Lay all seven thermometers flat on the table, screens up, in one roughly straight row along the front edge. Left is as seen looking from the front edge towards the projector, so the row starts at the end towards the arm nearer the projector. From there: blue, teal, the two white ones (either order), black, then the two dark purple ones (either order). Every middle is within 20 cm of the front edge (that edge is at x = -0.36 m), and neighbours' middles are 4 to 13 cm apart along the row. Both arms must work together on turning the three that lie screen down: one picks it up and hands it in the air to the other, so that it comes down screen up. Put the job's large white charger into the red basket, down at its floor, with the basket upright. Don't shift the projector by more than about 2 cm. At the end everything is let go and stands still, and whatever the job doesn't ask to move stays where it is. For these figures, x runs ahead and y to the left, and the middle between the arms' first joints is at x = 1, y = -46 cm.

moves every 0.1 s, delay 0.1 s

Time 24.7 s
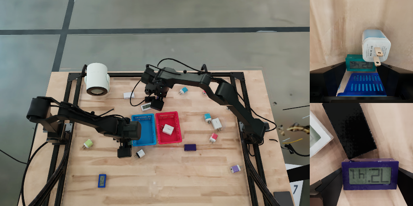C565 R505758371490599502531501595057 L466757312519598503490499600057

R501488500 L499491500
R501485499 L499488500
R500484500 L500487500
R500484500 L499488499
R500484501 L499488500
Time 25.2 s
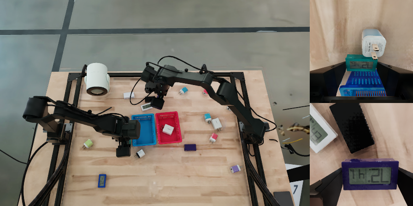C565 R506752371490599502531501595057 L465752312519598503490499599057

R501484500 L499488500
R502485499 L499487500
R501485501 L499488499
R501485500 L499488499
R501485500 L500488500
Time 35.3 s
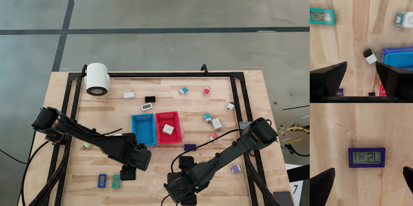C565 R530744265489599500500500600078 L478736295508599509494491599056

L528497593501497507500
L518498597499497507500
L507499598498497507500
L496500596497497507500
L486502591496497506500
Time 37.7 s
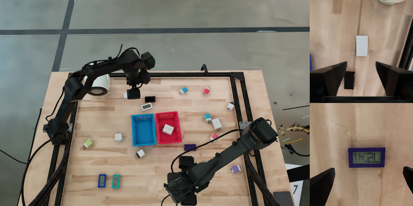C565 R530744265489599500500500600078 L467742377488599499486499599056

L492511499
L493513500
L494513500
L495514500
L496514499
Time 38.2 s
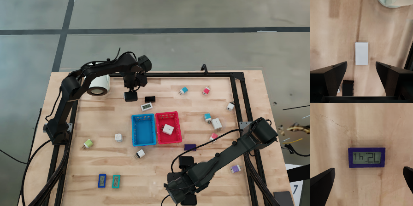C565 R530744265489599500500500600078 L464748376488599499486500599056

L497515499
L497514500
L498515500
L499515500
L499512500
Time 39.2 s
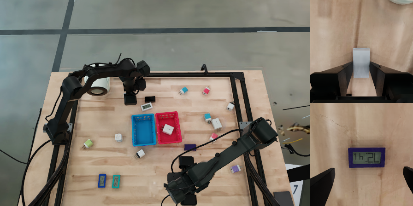C565 R530744265489599500500500600078 L463757376489599499485499599030

L500500500500500500490
L500500500500500500491
L500491500
L501483500
L501478500
L501478499
L500487500
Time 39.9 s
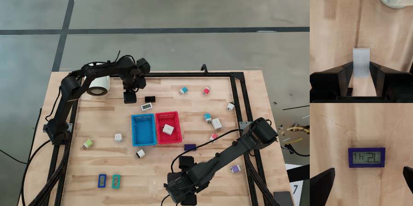C565 R530744265489599500500500600078 L463750376489599499486499599030

L500495500
hold
hold
R499495503503496501500 L502495497501502497490
R498491506507492502500 L503491494502504494490
R497490508509490503500 L505489492503505492490
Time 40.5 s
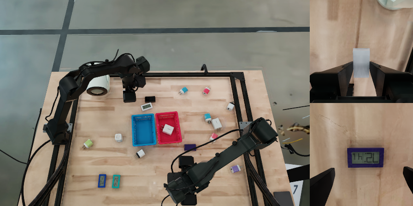C565 R530743267488599503495496600078 L463747376492600501488498599030

R495491509509490504500 L505491490503506491490
R495493510509490504500 L505492490503506491490
R495492511509490504500 L506492490503505491490
R495492511509490504500 L506492489503505492490
R495493511509490504500 L506492489503505492490
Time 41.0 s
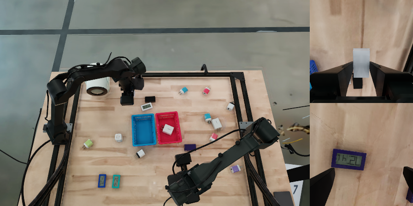C565 R527739271480597515478481596078 L466743371507600506496495600030

R495494511509490503500 L506493489503506492490
R495494511509490503500 L506493489502505491490
R495494511509490503500 L505493489502505491490
R495494511509491504500 L505493489503505492490
R495494511509491504500 L506493488503506492490
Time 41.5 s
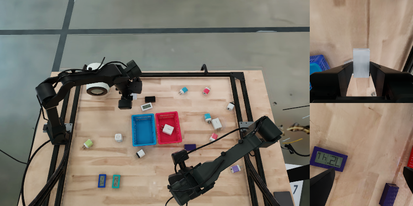C565 R525736277472593525464465587078 L469740365522597509504490599030

R494494511509490504500 L506493488503506492490
R494494511509490503500 L505494488503505492490
R495494511509490503500 L505493489503505491490
R495495512509490503500 L506493489502505491490
R494494512509490504500 L506493489503505492490
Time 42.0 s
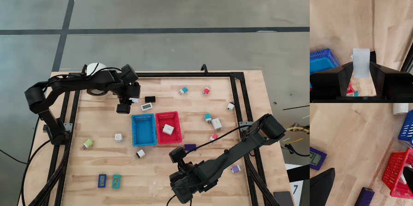C565 R522733282461586532452451573078 L472736359537592510512484598030

R495495511509490504500 L506493489503505492490
R494494511509490504500 L506493488503506491490
R494495511509490503500 L506493488503506491490
R494494511509490503500 L506494488503505492490
R495495511509490503500 L506493489502505492490
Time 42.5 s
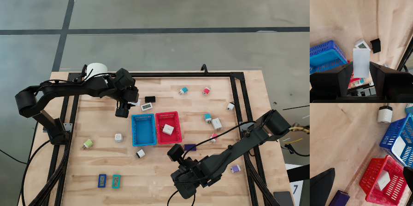C565 R519730287450579536443439555078 L475733354551585511517477596030

R495495511509490504500 L505493488502505492490
R495495510509490504500 L505494488503505491490
R494494511509490504500 L506493488503505491490
R494494511509490503500 L506493488503506492490
R494494511509491503500 L506494488503506492490
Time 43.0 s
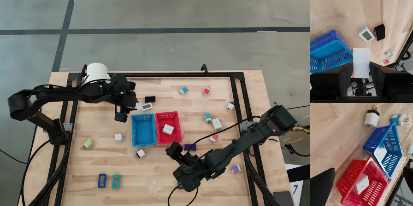C565 R516728292439570537439428534078 L478730348564576509522470593030

R495495511509491503500 L505494488503505492490
R494495511509490504500 L506493488502505491490
R494495511510490504500 L506493488503505491490
R494494510510490504500 L506494488503505491490
R494494511509490504500 L506493488503505491490
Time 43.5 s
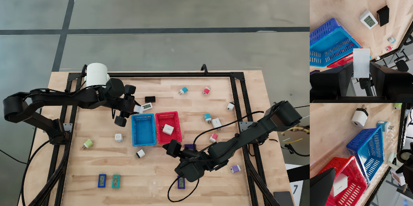C565 R513725297428560536440421512078 L481727342575566506525462589030

R494495511509490503500 L506492488503506492490
R494495510509490503500 L506493488503505492490
R494495511509490504500 L506493488503505491490
R495495510509490504500 L506494488502505491490
R494494510509490503500 L506494489502505492490
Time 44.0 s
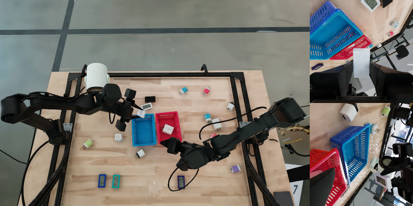C565 R510723302419550530445417490078 L484724336585553502527454585030

R494495511510491503500 L506493488503506492490
R494495511509490504500 L506493488503506492490
R494494509509490504500 L506494488503505491490
R494494510509490504500 L506494488503505491490
R494496510509490503500 L506494488503505492490
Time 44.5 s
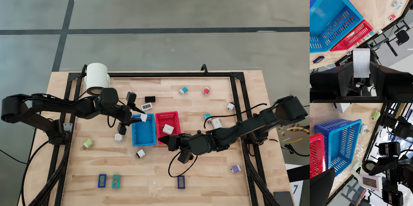C565 R507720307412541522453417468078 L487721330591540496527447580030

R494496511510490503500 L506493488503505492490
R493494509510490504500 L506494488503505492490
R494496509509490503500 L507494488503505491490
R493495510509490503500 L507495489502505491490
R493497510509490503500 L506494489502505491490
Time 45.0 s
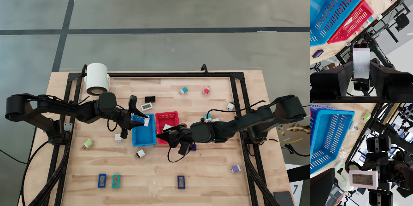C565 R503718312406534511465421449078 L491718325596527489526439575030

R493496509509490504500 L507494488503506492490
R493496509509490504500 L508494488503506492490
R492496507509491503500 L508496490503505492490
R493497506508492503500 L508496492502504493490
R494498504506494502500 L506497495502503494490
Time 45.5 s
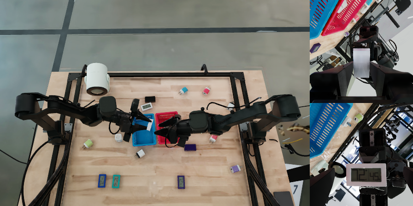C565 R500716316404527500480428434078 L495716320597514481523432570030

R494499503503497501500 L506499496501502497490
R494499501 L505500498
R495500501 L505500498
R495501501 L505499499
R495500502 L505500499
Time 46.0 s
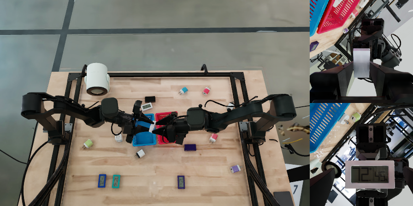C565 R497716317404526498482429432078 L497716318597512479523431569030

R495500501 L505500499
R497499501 L503500500
hold
hold
hold
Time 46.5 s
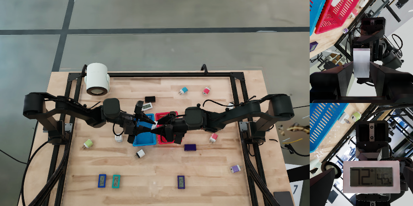C565 R496716317404526498482429432078 L498716318597512479523431569030

hold
R500500500500500500464
R500501500500500500464
R500500500500500500475
R500501500500500500486
R500501500500500500486
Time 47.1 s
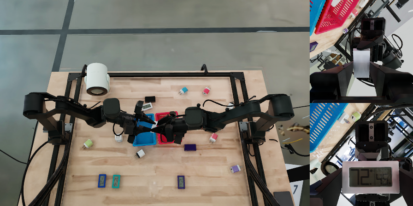C565 R496716317404526498482429432057 L498716318597512479523431569030

R500500500500500500486
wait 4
L500499500500499500520
L499500500500499500520
R506500498 L494500501500500500515
R511501497 L489501502
R511503493495503499490 L487501505496495502500
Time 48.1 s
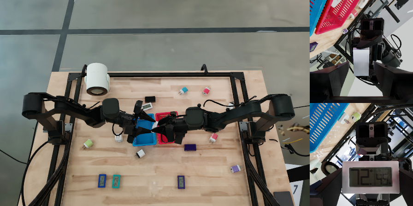C565 R498716317404526497483429432057 L496716318597512480523431569047

R508504491491507498490 L487501508493490503500
R504506489488509497490 L489503510490488504500
R501506489488509497490 L490504511490488504500
R499505488488509497490 L493504512490488504500
R498506488489509497490 L494506513491488504500
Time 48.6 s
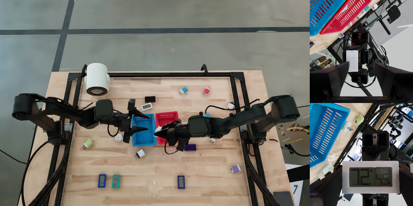C565 R500718312405531506471420448057 L491717323599516496513443581047

R498505488489509497490 L495506513491488504500
R498507489489509497490 L495507513490488504500
R497506489488509497490 L497506514490487504500
R497506490488509497490 L498507514491487504500
R497506489488509497490 L498507513491488504500
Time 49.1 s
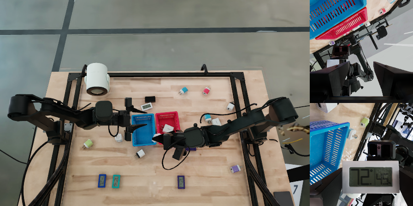C565 R499721306409538515459414469057 L490720330596524514497457590047

R498506489489509497490 L498506514491488503500
R498506489489509497490 L499506514490488504500
R497506489489509498490 L499506514490488504500
R497506488489509498490 L499507513491488504532
R497507488489509497490 L500507513491488503532
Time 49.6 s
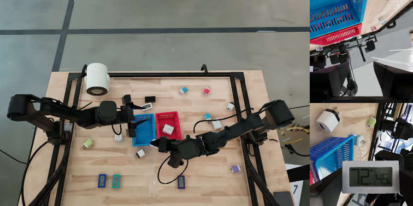C565 R498724301413545522452412492057 L489723336590533530480471593058

R496505489488509497490 L500508513491488504521
R496506489488509497490 L500507513490488504500
R497506489489509497490 L500508513490487504500
R497506489489509497490 L500508513491487504500
R496506488489509497490 L500507513491488504500
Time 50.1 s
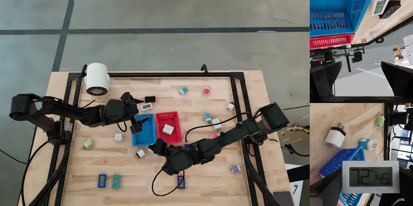C565 R496728295420554526448416516057 L489726343579544542461483591078

R496506488488509497490 L500508512490488504500
R496506489488509498490 L500508513490488504500
R496506489489509498490 L501507513491488504500
R497506488489508497490 L500508513491488504500
R497505489489508497490 L500508513491488504500
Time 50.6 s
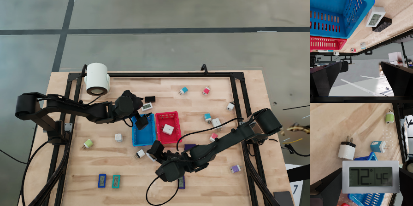C565 R494731290427563527449424540057 L489730349566557549444494583078

R496506489489509497490 L501508512490488504500
R496507488489509497490 L501507512491487504500
R496506488488509497490 L500508513491487504500
R497506489488509497490 L500509513491488504500
R497506489489509497490 L501508512490488503500
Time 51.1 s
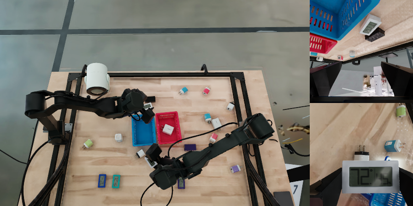C565 R493734285435572525454436562057 L490733356551569552427502569078

R496506488489509497490 L501507512490488503500
R496506488489509497490 L502507512491488504500
R496506489489509497490 L502507511491488504500
R496506489489509497490 L501508511491488504500
R497507488489508497490 L501508511491488504500
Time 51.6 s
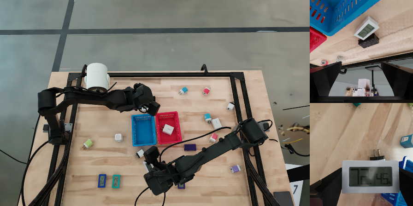C565 R491737279443579522462451579057 L491737361535579549414506551078

R496506488488508498490 L501507512491488504500
R496506489488509497490 L501508512490488504500
R496507489489509497490 L501508511490487503500
R496507489489509497490 L501508511491488504500
R496508489489509497490 L502508511491488504500
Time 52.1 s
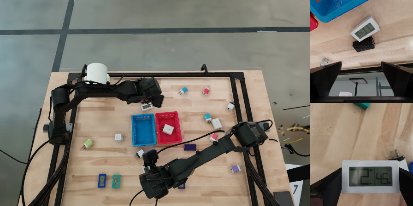C565 R489741274449585515474469591057 L492741367520589542405507530078

R496507488489509497490 L502508510491488504500
R496507489489509497490 L502508510491488504500
R496506490489509497490 L501508510491488504500
R497504494493505498490 L500505506494493502500
R498505494494505498490 L500505505495493502500
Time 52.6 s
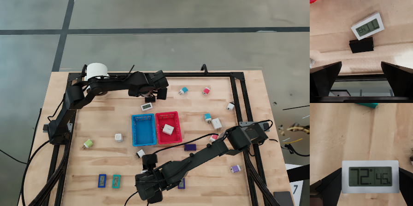C565 R488744269455589507487486598057 L492745373507595531401504510078

R497505494493505499490 L501505505494493502500
R498506494493506498490 L501506506494492503500
R499503497496503499490 L499504503497496502500
R498502497497503499490 L501503502498497501500
R498503498496503499490 L500504502497496501500
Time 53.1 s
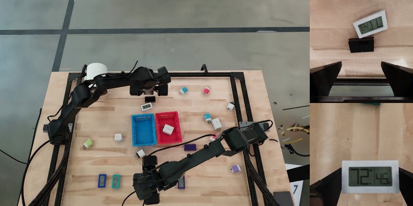C565 R487746267457590503493494600057 L493747374502597525400501501078

R498503497496503499490 L501503502496495501500
R499505497496503499490 L500504502496495501500
R499504497496503499490 L501504502497496501500
R500504498497503499490 L500503502498497501500
hold
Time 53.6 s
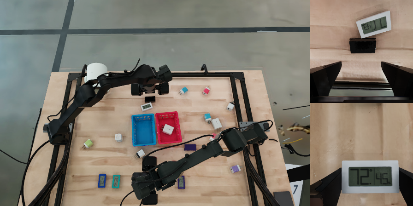C565 R486748266459591499499501600057 L493749376498598520400499494078

hold
hold
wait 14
R500504499 L500501495
R498507500 L500503492
R498510500 L500506489
